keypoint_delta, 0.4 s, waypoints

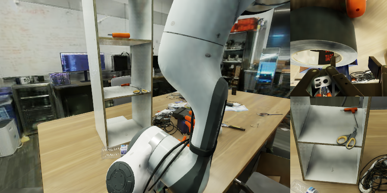R 64 462 449, 33 67 66, -89 -1 46, 60. Camera 519, 0 27 96, 100 1 0

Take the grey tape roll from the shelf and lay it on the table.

R495412472507500496500502501
